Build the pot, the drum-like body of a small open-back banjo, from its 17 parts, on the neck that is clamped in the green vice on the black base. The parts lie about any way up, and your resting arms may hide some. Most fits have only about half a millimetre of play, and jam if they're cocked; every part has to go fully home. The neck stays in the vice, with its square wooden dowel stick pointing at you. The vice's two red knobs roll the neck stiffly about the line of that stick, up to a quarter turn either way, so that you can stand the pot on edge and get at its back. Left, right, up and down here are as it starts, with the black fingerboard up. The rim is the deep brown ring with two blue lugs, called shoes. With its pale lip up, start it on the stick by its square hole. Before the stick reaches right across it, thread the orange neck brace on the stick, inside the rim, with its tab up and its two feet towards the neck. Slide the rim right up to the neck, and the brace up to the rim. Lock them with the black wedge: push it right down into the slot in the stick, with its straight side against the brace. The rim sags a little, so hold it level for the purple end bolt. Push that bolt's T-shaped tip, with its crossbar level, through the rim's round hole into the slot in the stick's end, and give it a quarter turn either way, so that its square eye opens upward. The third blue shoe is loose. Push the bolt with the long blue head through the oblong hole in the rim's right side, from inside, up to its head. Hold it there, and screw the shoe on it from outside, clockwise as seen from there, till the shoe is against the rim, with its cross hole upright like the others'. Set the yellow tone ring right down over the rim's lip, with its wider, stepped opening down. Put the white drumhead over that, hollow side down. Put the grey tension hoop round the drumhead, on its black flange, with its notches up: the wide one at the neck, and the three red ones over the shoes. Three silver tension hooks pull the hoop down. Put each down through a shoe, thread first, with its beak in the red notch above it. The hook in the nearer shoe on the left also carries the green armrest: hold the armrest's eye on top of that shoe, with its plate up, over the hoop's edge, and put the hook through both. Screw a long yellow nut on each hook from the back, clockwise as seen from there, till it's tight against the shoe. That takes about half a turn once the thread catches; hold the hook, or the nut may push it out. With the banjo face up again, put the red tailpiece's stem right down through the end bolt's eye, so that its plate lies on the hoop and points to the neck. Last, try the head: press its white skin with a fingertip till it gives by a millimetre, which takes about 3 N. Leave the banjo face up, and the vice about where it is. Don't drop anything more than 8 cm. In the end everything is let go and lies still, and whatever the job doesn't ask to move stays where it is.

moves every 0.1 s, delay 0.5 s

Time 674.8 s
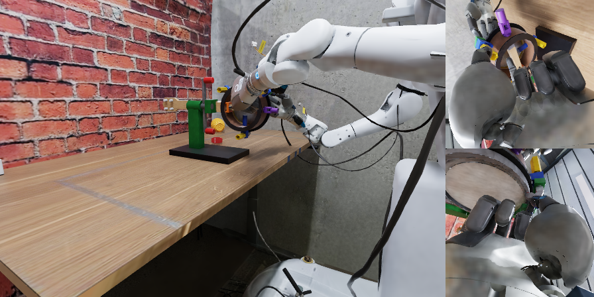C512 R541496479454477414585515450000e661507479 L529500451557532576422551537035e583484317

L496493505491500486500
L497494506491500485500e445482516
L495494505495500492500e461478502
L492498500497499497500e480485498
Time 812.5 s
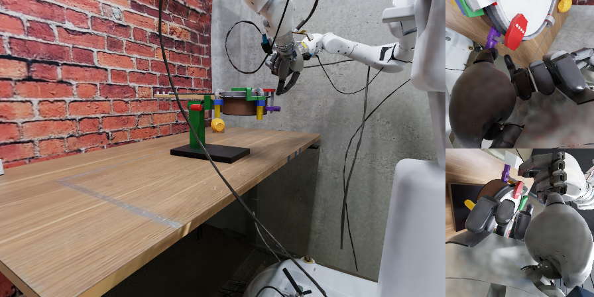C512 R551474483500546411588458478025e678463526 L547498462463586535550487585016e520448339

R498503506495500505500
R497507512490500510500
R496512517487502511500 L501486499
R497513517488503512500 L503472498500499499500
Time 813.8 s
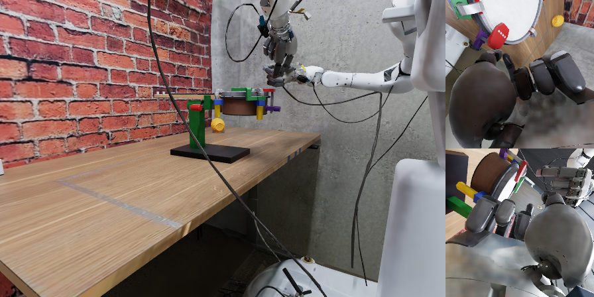C512 R549479493481522404596486477025e679485510 L542486465466590527534485593002e518446341

R501510515493512511500 L479500512496487490500
R501507509495507506500 L480503512496487489500
R499505504498503501500 L480506511496487488500
L483511509496489490500
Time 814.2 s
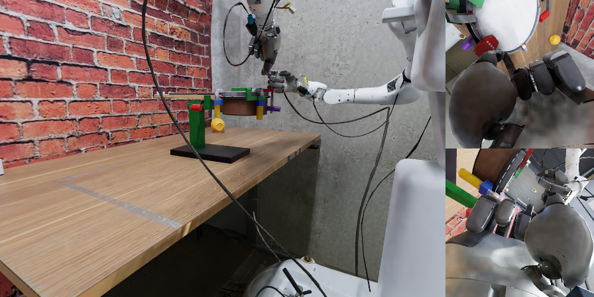C512 R549482499463507407593503463025e677495498 L533483471477596515510487599000e516448346

L487514507497491493500
L491514506498493494500
L493513504498495495500
L496508502498497497500
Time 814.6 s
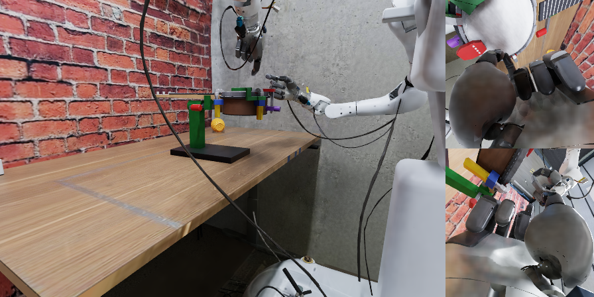C512 R550485503454497411588508454025e675499490 L526484474489599507493492599000e514450349

L499507500
L500507500
L500509500
L500509500
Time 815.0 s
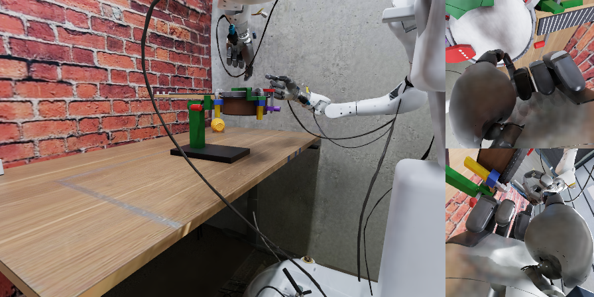C512 R550485503453498412588508453025e675499490 L521488477498600503480497598000e514452352

L500509500
L500509500
L500506500
L501503500
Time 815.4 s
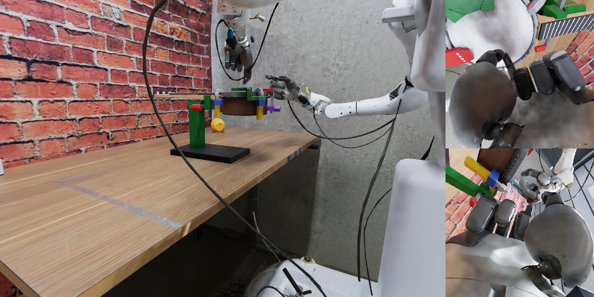C512 R550485503453498412588508453025e675499490 L520491478500600501479499598000e514453353

hold
hold
L500502500
L500503500
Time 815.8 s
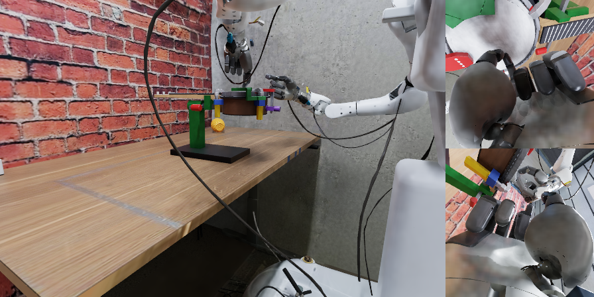C512 R550485503453498412588508453026e675499490 L520494478500600501478499598000e514454352

L501504500
L500505499
L500505499
L500505499
L500505500
L500505499
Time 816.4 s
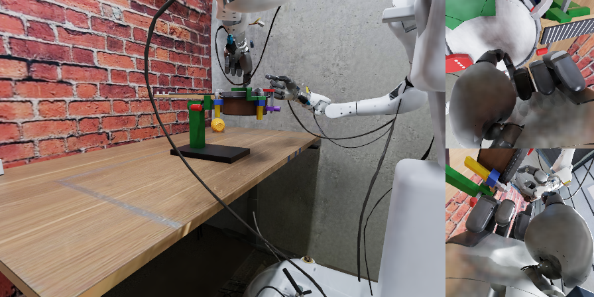C512 R550485503453498412588508453026e675499490 L520494478500600501478499598000e515455352

L500505499
L500505500
L500505499
L499505499
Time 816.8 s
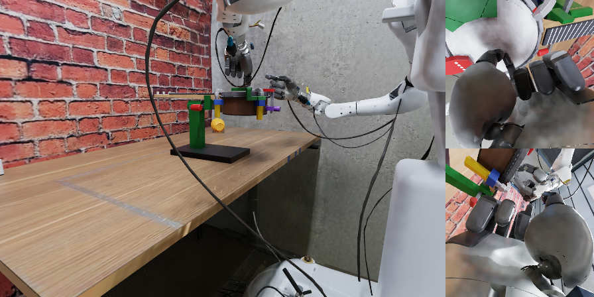C512 R550485503453498412588508453026e675499490 L521496478500600501479499598000e515455352

L500504499
L500505499
L500506499
L500507499
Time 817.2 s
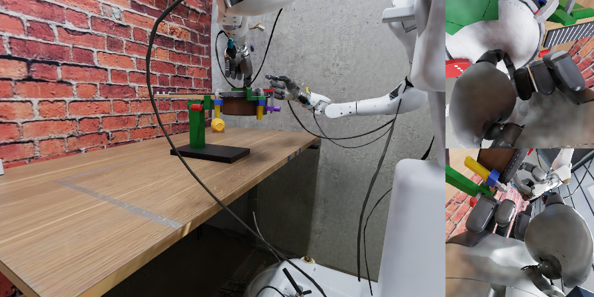C512 R550485503453498412588508453026e675499490 L521497478500600501478499598000e515456352

L500500500
L500500500500500500500
hold
hold
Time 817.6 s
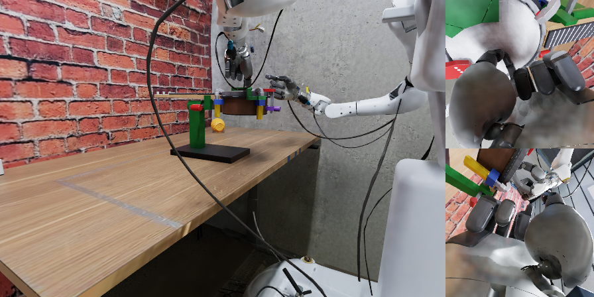C512 R550485503453498412588508453026e675499490 L521498478500600502479498598000e515456352

hold
L500502499
L500503499
L500502499
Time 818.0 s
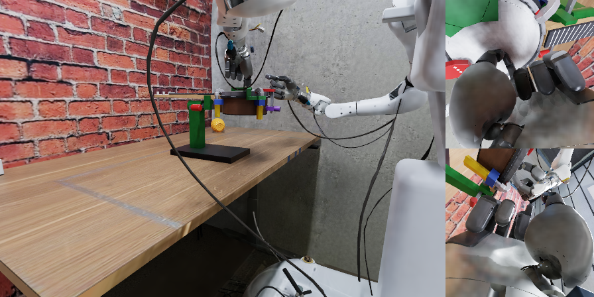C512 R550485503453498412588508453026e675499490 L521498478500600502479498598000e515456352

hold
hold
hold
hold
hold
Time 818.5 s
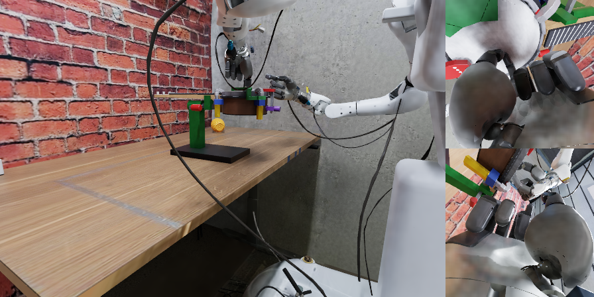C512 R550485503453498412588508453026e675499490 L521498478500600503479497598000e515456352

hold
R504497504 L500487499500500500528
R508494508 L500472499500500500528
R510492511 L498463494500500501519
R510493510 L495459490
R509493509 L493463486
R508495508 L494469487
R507496506 L496475489
R504498503 L498483495
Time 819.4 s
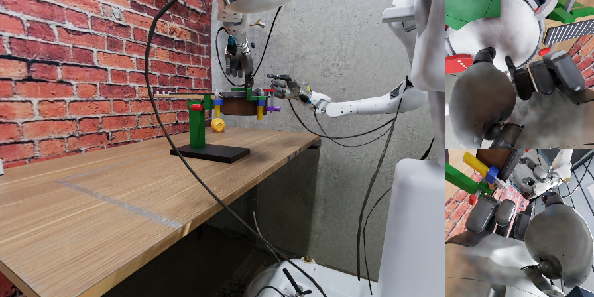C512 R551483505453497412588508453026e676499491 L521493477501600501479499598024e515454352

R503498503 L498486496
R503498503 L498486495
R503498503 L497485495
R503498502 L498486497
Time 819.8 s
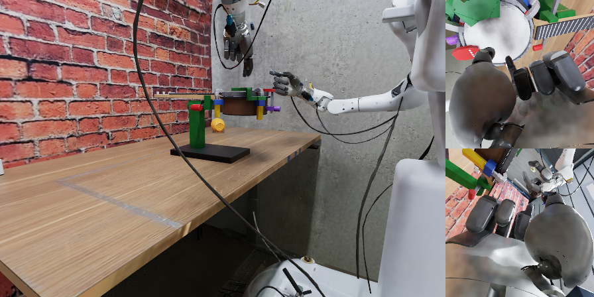C512 R555481509453497412588508453026e678497493 L520482471500600501478499598026e515448348

R503498502 L499488497
R502499502 L499489497
R502499502 L499489497
R502499502 L499488497
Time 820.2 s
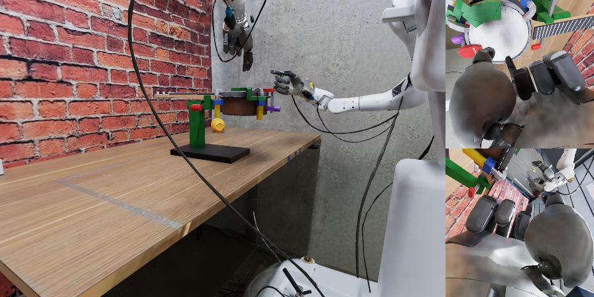C512 R556480511453497412588508453026e679496493 L519478469500600501478499598026e515446346

R502499501 L499491499
L499493500
L500495501
L499495501e500503502
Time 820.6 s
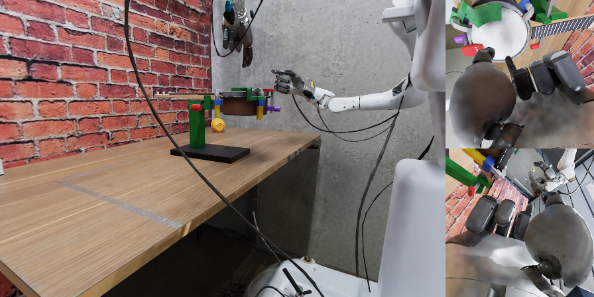C512 R557479511453497412588508453026e680496493 L519475467500600501478499598026e516444344

L499495501
L500496502
L500497501
L500497501
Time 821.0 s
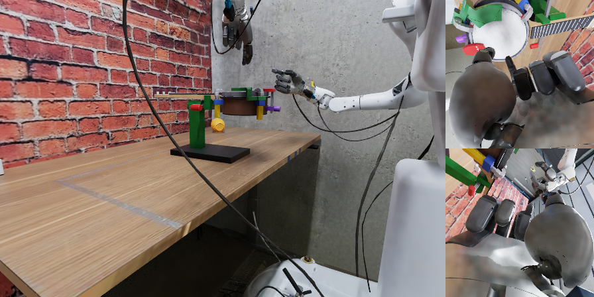C512 R557479512453498412588508453026e680495494 L519474466500600501478499598026e516444344

L500497501
L500496501
L500496501
L500497501
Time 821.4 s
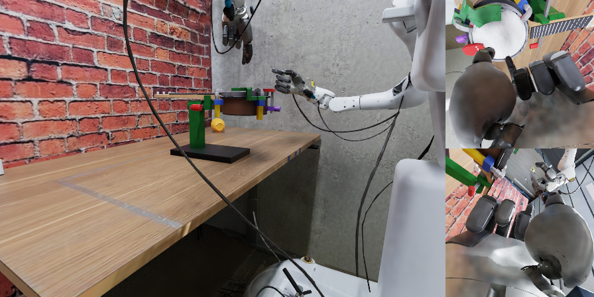C512 R557479512453498412588508453026e680495494 L518473466499600501478499598026e516444344

L500498501
L500498501
L500498501
L500498501
L500498501
L500498501
hold
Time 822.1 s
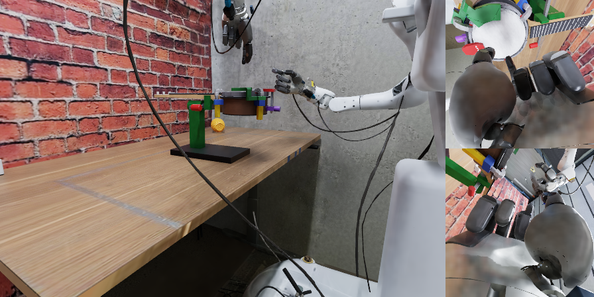C512 R557479512453498412588508453026e680495494 L518473466499600502478498598026e516444344

done
